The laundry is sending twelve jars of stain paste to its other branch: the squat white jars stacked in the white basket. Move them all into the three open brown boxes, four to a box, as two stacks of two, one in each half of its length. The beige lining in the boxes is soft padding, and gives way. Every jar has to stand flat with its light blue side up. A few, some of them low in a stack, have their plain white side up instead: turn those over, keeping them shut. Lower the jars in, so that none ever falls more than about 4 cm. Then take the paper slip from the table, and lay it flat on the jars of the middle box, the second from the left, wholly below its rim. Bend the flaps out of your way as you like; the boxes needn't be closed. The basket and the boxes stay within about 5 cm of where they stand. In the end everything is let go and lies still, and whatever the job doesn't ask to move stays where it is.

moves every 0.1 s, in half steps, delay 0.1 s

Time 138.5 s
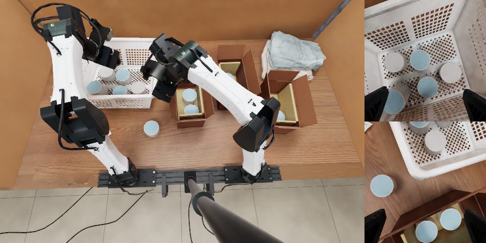C570 R480643337464591520536494593090 L422640369509589544595505470090

R464498440500528506500 L415482464506462504500
R464504440498528506500 L419490464504462504500
R474502450500524506500 L431490467504468504500
R477514458498524502500 L438502470500470502500
R479524459498524500500 L440512472498472500500
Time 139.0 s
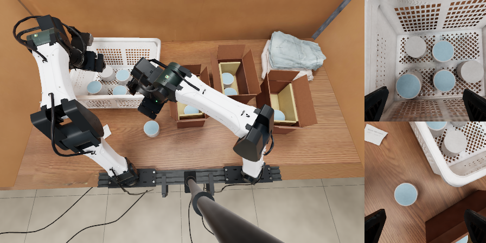C570 R470646323464591520545499589090 L406644364499589545600505493090

R477536458498524498500 L438524472496472498500
R477550456498522494500 L438538470492472499500
R480560465498520494500 L448550476490476499500
R484568479500518494500 L461560481490482499500
R495566492499516492500 L475550484492488499500
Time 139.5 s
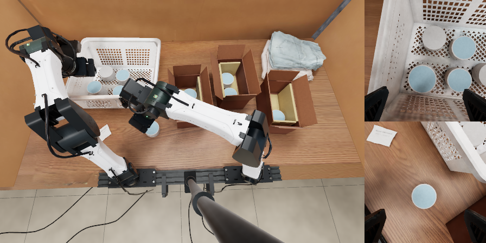C570 R463652312465592520553502585090 L395651360494591542600503509090

R504566502501512490500 L483536487494492498500
R504560506503508492500 L487520491496494500500
R505556508504506494500 L489516493
R504554506503506492500 L491518493
R506548506503504492500 L491516493
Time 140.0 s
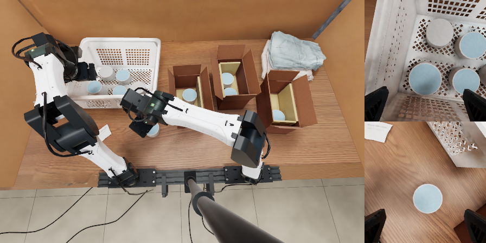C570 R462661311467592520556502583090 L393657359494592540599502512090

R506542506504504494500 L491514493
R506540506504504494500 L491510493
R506538506504504494500 L491508493
R506538506504504494500 L491506493
R506540504504504494500 L491506493
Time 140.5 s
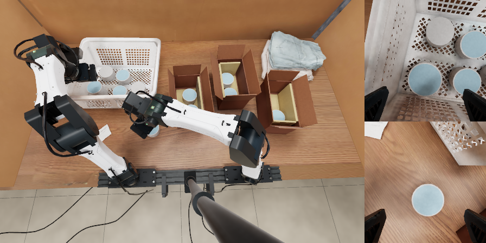C570 R462665311467592520556502583090 L393658358494592539599501512090

R506534504504504494500 L491506493
R506528506504502494500 L491506493
R506524506504502494500 L491506493
R506524506504502494500 L492504495
R506524506504502494500 L494502496
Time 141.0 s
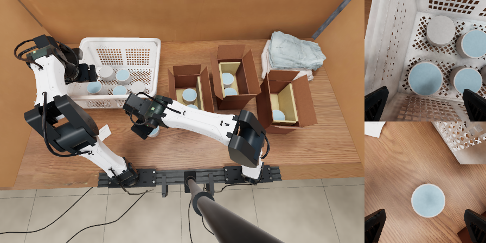C570 R462666311467592520557502582090 L393658358493592539599502513090

R506524506504502494500 L494502496
R506524506504502494500 L494502496
R506520506504502494500 L494502496
R504512504 L494502496
R500504502 L496502496
L496502498
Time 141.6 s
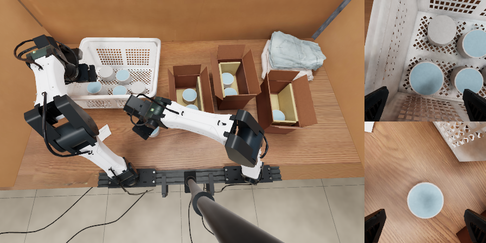C570 R463669312470593521557500582090 L392658358493592539599502513090

hold
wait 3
R500522500 L500522500
R500544502 L502542500498500498500
R504562500 L506560494492500497500
R506564498 L506560494492500497500
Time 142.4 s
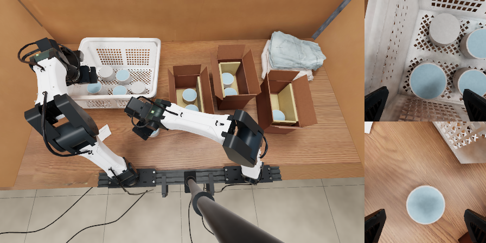C570 R462673312469592523557499582090 L392663358492592538599502514090

R506552498 L504554496494500496500
R506532500 L506536498
R504524500 L504528498
R502522500 L504524500498500498500
R502522500 L504524498
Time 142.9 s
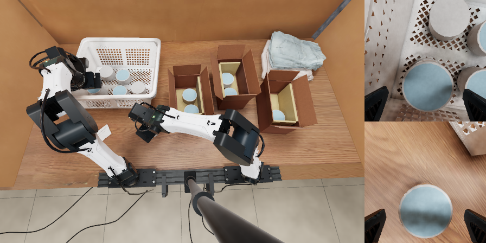C570 R463682312470593522557499582090 L392672357494593535599501514090

R504522500 L504522498
R502518500 L504520498496502498500
R502512500 L504514500
R502512500 L504514500
R500514500 L502514500
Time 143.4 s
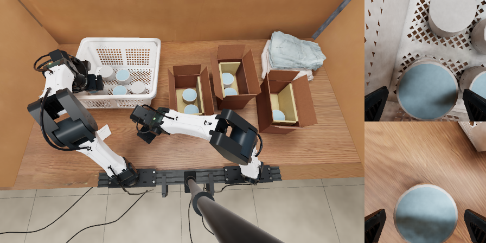C570 R463686312470593522557499582090 L392676357495594533599500514090

R500514500 L502512500
R502510500 L504508500
R502504500 L504504500
hold
hold
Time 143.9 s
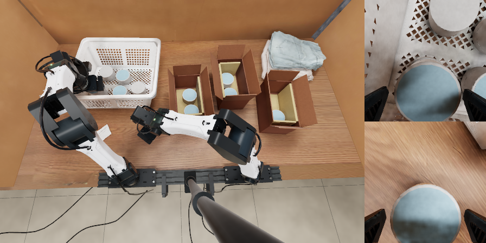C570 R463688312470593522557499582090 L392678357495594533599500514090

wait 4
R494482502500502504460 L498486506502500502460
R486466507503502510460 L495470510506500504460
R482424507505502512460 L498428504510500505460
R479380510505500514460 L502386500513500507460
R479334510507500516460 L509344491515500509460
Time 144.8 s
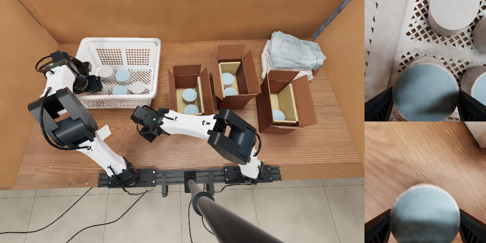C570 R465688311473594521558499582072 L393677355496595531599499514072

R469344514510500523490 L501350508521500513490
R471324512512500527490 L501326508527500514490
R486318507510500521490 L513324507523500510490
R488350505507500520490 L513358507519500509490
R488336507510500523490 L515348519523500510490
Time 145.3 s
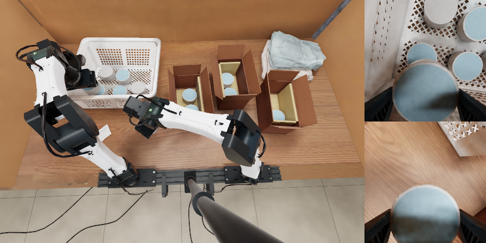C570 R464669311473594521558498582072 L395659351497596529599499514072

R507334514507506518490 L541356515519504509490
R520324525507512518490 L558352520517508507490
R506356526508512522490 L545388519517506507490
R519396545507520518490 L549434515516510505490
R538426555503528510490 L560480500508514503490
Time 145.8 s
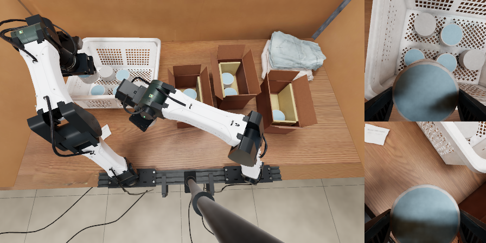C570 R466648313472593522560499580072 L403641353496595532600501510072

R547434565502532506490 L576494493506518502490
R547440571503536508490 L587488480508522501490
R547452569502538504490 L584476472512522503490
R551464565500538502490 L584472468512522501490
R553468568502540502490 L586462464514524503490
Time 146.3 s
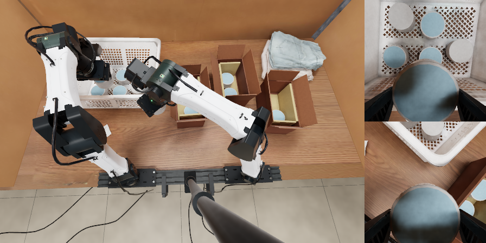C570 R476642323479594525575499566072 L417648351501596529600499498072

R559468570502540504490 L586458462516526501490
R559468564504538506490 L578456462516524501490
R562470562504540506490 L573450459518526501490
R566470559504542506490 L575448455520526501490
R566470553504538506490 L571450455520526501490
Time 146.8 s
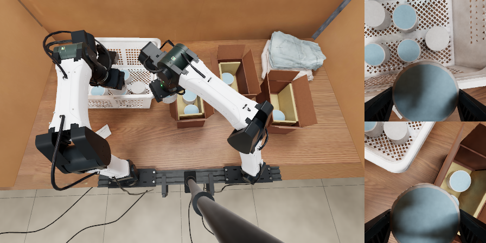C570 R487642335487595528589498546072 L432647343505595530599500483072

R570468555506540506490 L571448451520526499490
R576466551506542504490 L568452447520526499490
R573466545506538504490 L564456447518524499490
R577464545508540505490 L560466444516524497490
R581462544508542505490 L558478442516526497490
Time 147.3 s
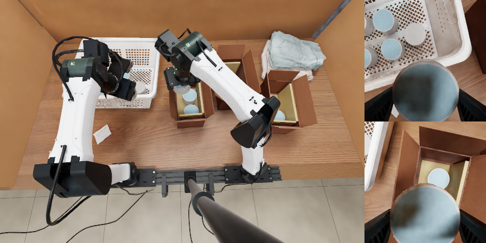C570 R500642345495595529597498523072 L445642334509593535595503469072

R579462537508538505490 L550484444514524497490
R584460532508540503490 L545504455514522497490
R588458528510542503490 L540522465512520497490
R584456522510538503490 L534530468510516495490
R590454522510540503490 L532538470508516495490
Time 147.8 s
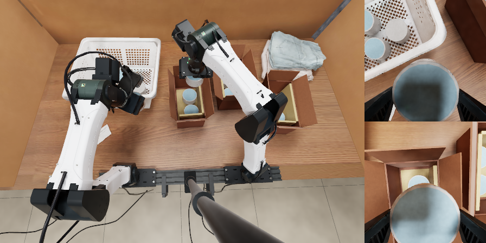C570 R514642353503595530600497498072 L453648324513592536590504457072

R595450517512542505490 L530544472510516495490
R589448514512538505490 L530540474508516495490
R591446512514540505490 L528544474504514496490
R593446507514542503490 L529548480504514496490
R588448504514538503490 L525544482502514496490
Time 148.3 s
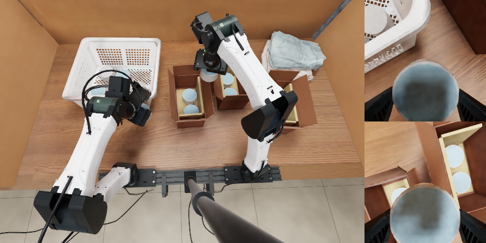C570 R531641358511595529596497472072 L457663319515593534587504450072

R592448502514540501490 L523546478500514496490
R596448499514542501490 L525548478502514496490
R588450496514538501490 L525544478500514496490
R594450493514540501490 L523542478500512496490
R597450489514542501490 L521542482502512496490
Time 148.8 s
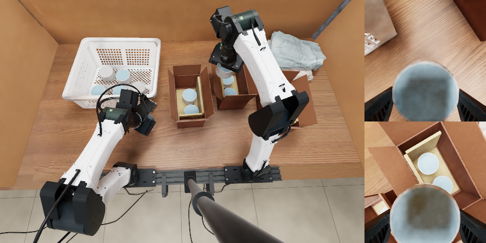C570 R547639361518595527586498449072 L459677314517594528584502445072

R587450488514538501490 L519538483500510496490
R591452484516540499490 L517532487500508496490
R593452479516542497490 L516528499502508494490
R585452480514538497490 L514522503504506494490
R589452478514542497490 L512514501502506496490
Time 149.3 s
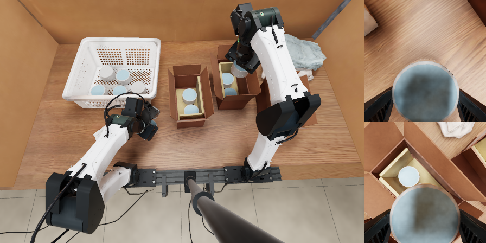C570 R561638360525594524573498431072 L460686312517595527582501443072

R592454473516544497490 L512506503504506496490
R583452476516538497490 L512500505504504496490
R586454470516540495490 L512496503504504496490
R588456466514542495490 L512492503504504496490
R572458467514534495490 L512492503504504496490
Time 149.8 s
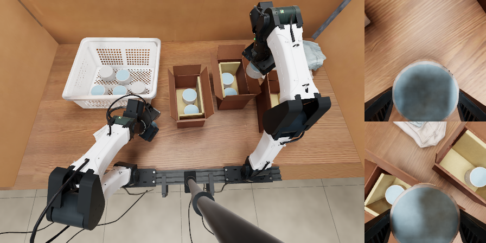C570 R577637358532593518551499414072 L461689311517595526582501443072

R576460465514536495490 L512492503504504496490
R578462462514538493490 L512492503504504496490
R589466458512544493490 L510492503504504496490
R595472455509548491490 L510492503504504496490
R593478451507548491490 L510492503504504496490
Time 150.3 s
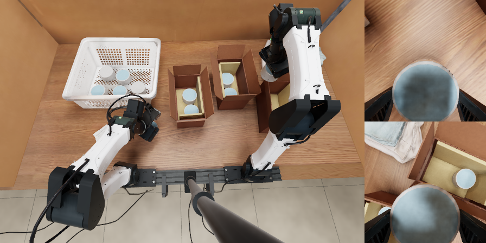C570 R590637354536593512531500405072 L461689311518595526582501442072

R585484454505546490490 L510492503504504496490
R565482461503536492490 L508492503504504496490
R554486468503530492490 L508492503502504496490
R546494475501524492490 L508492503
R544498477501522492490 L508490503
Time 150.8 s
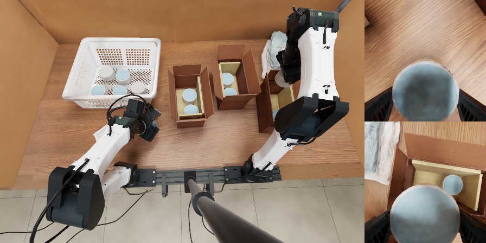C570 R603638348540592502508499400072 L461689311518595526582501442072

R543500481499520492490 L508490503
R537500485500516494490 L508490503
R533500488500514494490 L508490503
R527496490500512494490 L508490503
R526498494500510494490 L506492504
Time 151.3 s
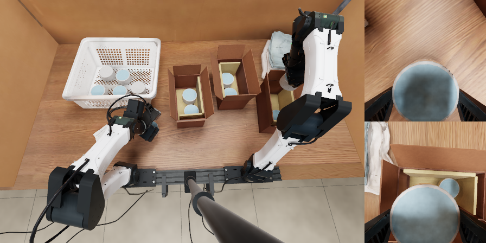C570 R608640346540591497499498400072 L461689311518595526581500442072

R524500496502508494490 L506492506
R522502498502506494490 L504492506
R520498497502506494490 L502492506
R518494495500504494490 L502492506
R518492493500504494490 L502492506
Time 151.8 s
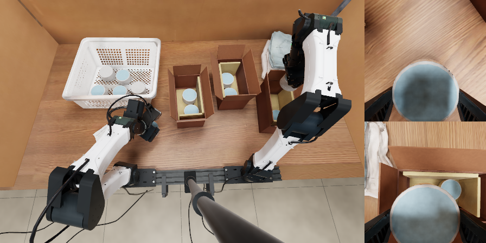C570 R609642347540591497497498400072 L462689311520595526581499441072

R518490493500504494490 L502492506
R518488493502504494490 L502492506
R518488493502504494490 L502492506
R518488493502504494490 L502492506
R516488493502504494490 L502492506
R516488493502504494490 L501492508
R514490493502504494490 L501492508
R512490495 L501492508
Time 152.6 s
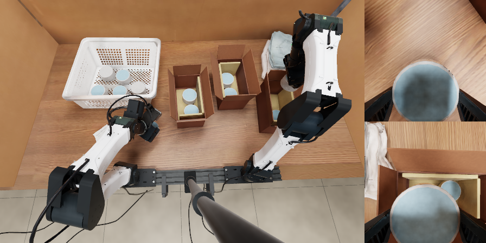C570 R610643346541591496496497400072 L462689311520595526581499441072

R510490495 L501492508
R510490493 L501492508
R510490495 L501492508
R510490495 L501492508
R510490493 L501492508
R510490495 L500494506
R510490495 L500496502
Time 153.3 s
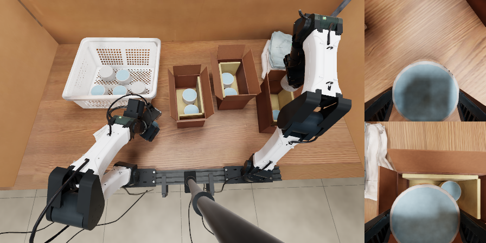C570 R610643346541591496496497400072 L462688312520594527581500441072

R510490495
R510490495
R510510495 L501488510506500500520
R508530497 L501478518512500499520
R504554494 L501454516514500497517
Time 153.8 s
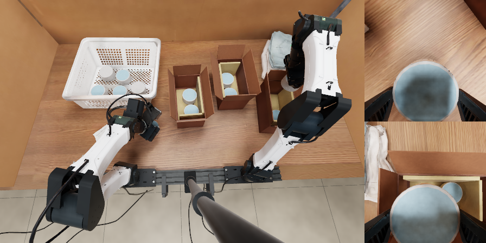C570 R611645347542591496495498400072 L462687313520594528581500441081

R501560492 L499440508510498497500
R499552488 L496428498506498500500
R499540488 L494422496
R499522490506500498490 L492434495
R499520492506500498490 L488434505500494502500
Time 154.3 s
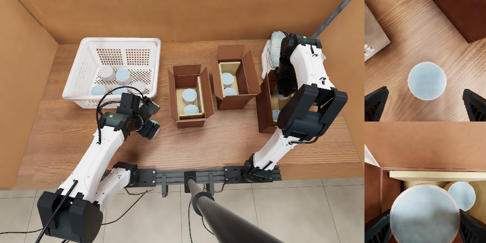C570 R611663347542591493495494400072 L463672313522592533580503441090

R500522494508500497490 L487432511498492502500
R500524494508500497490 L483432519498488502500
R499526492506500498490 L480436525494486502500
R502526494 L476442528492482503500
R502526496 L474444532492480503500
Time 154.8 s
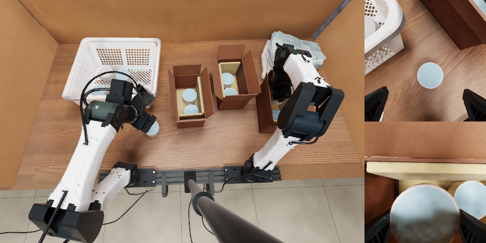C570 R611673346542591494495496400072 L461654315521591535582503443090

R506528496504500502490 L469448542492476503500
R508532495 L463454551490474503500
R508530495500500504490 L463470549490476505500
R504534496499498508490 L456492553488472505500
R504542498499498510490 L448510560486468505500
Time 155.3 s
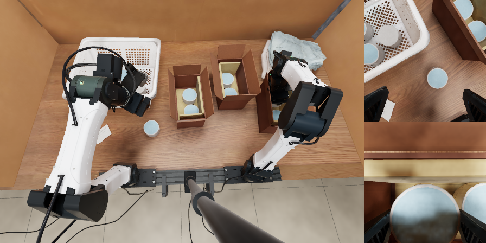C570 R613680346543590496493499400072 L456640325517592535589502454090

R502540496497496510490 L440524564486466505500
R498534494497496508490 L438530562486464505500
R494520496499494508490 L434528561486466505500
R494510498498496506490 L432526563488466505500
R494506498498496506490 L428526563490466505500
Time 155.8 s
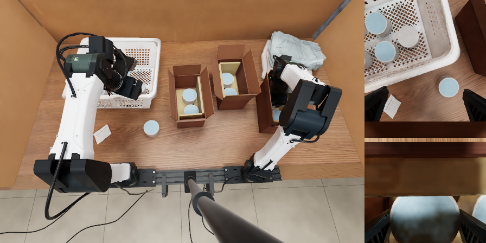C570 R614686345540591496493499400072 L447641337510594533595500470090

R496504500 L428526559490466505500
R496504500 L424522559490466505500
R496504500 L422522558492466505500
R494504500 L423534550490468503500
R494504500 L427544541490468503500
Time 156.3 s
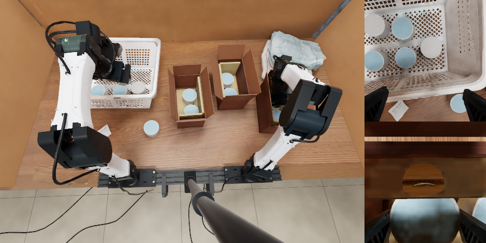C570 R614686345540592496493499400072 L434642349504594533599500488090

R496504500 L436564535490474503500
R496502500 L442580532490476503500
R496504500 L449592522488480503500
R496502500 L456604507484482501500
R496502500 L465600492482484501500
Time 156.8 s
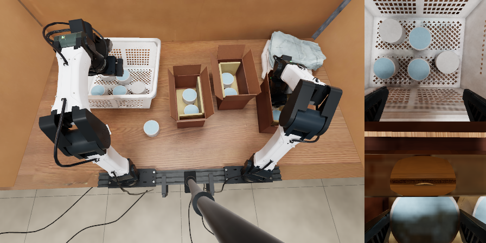C570 R614686345539592496493499400072 L425648358499593536600501500090

R496502500 L473596486482486499500
L477588486484488501500
R496502500 L479584483482490499500
L481582481482490499500
L481576481484490499500
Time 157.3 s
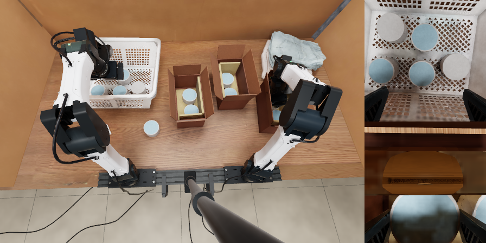C570 R614686345539592496494499400072 L422656360498594535600501503090

L483570481484490501500
L484568479484492501500
L487570481484492501500
L486572479482492499500
L486570479482492499500
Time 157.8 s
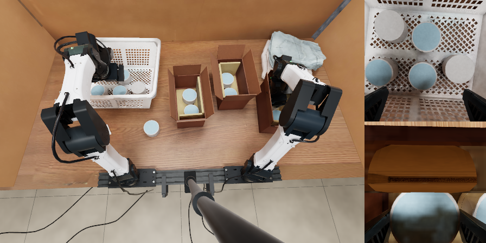C570 R614686346538592496495498400072 L421660360498594535600501504090

L486564479484492499500
L486560477484492501500
L486556477484492501500
L486552477484492501500
L488552479484492501500
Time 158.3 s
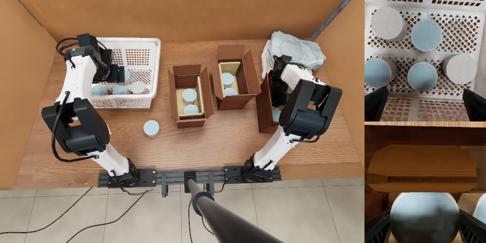C570 R614686346538592496495498400072 L421662360498594534600501504090

L488552479484492501500
L488552479484492501500
L488552479486492501500
L488552479486494499500
L491542483488494499500
L489534487490494501500
L491532487490496501500
L491532487490496501500
L491532487490496501500
L491532487490496501500
L491532487490496501500
L491532487490496501500
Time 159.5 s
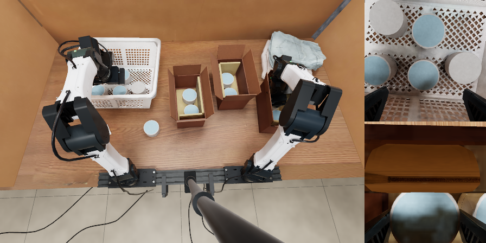C570 R614686345538592496495498400072 L420665359497595532600501506090

L493528488492496501500
L495516492
L498506498
hold
hold
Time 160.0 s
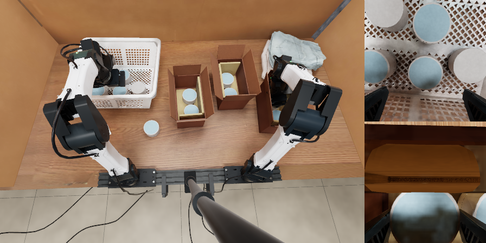C570 R614686345538592496495498400072 L420668357497596528600501507090

hold
R505486508504500498514 L498518498498500498500
R505474516510500497508 L498532500
R503450520512500493506 L498554498494500498500
R498430522513500491500 L498566496490500497500
R491406519513500489500 L500566494490500497500
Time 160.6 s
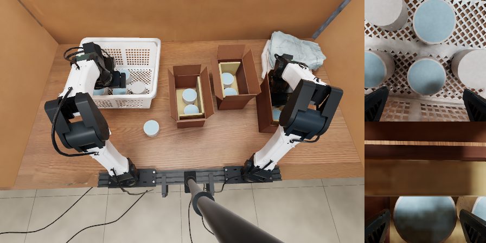C570 R614684346538592496494498400079 L419674358497596527600501508090

R487388515515500487500 L500558496492500497500
R487400515515500487500 L500540496
R489402511513500489500 L500528498
R492406501508502493500 L500524498
R492404501510500493500 L502524500498502500500
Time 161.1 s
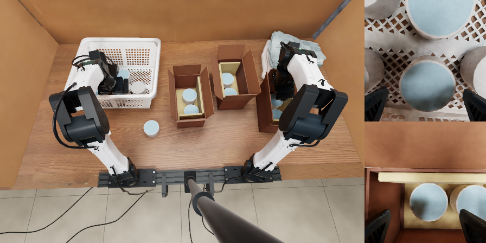C570 R613669347542591498494500400079 L419684357498597523600500508090

R492394505512500493500 L502522498
R492392503510500493500 L502518498496502498500
R492406505510500495500 L502512498
R492420505510500495512 L502506500
R492436501506500496512
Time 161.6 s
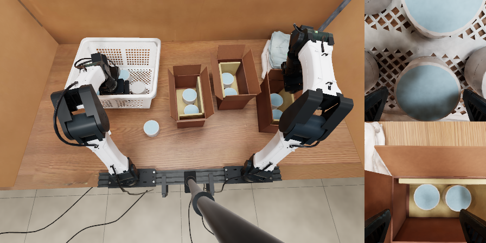C570 R613651347543590499494501400082 L419688357498598522600500508090

R492446503504500498506
R492464503
R494480506
R492492505
R492496505
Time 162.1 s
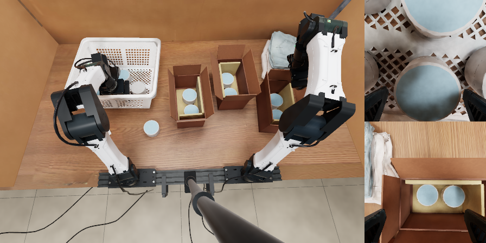C570 R613641347543590501494504400090 L419688357498598521600500508090

R492500505
R492510501496500498500
R492518499492500501500
R492520497492500501500
R492524495492500501500
